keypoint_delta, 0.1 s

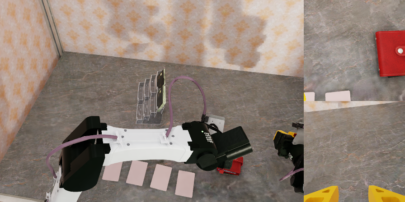R 433 771 520, 2 36 93, 99 13 -8, 27. L 156 713 436, 17 77 62, 96 0 -27, 92. Camera 868, 0 76 65, 100 0 0

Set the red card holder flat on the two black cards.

R500500500495499500504501500 L493490495505497503495499503
